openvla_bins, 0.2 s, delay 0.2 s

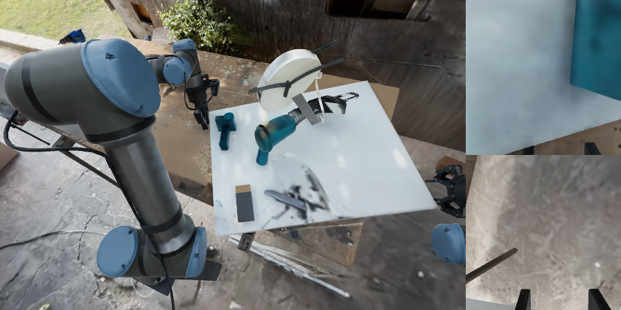R 602 106 688, 7 13 99, 3 99 -13, 50. L -113 -129 954, 19 78 60, -7 62 -78, 42. Camera 759, -18 -49 -85

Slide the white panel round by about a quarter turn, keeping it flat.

121 134 126 127 131 132 146 128 122 131 129 129 133 123
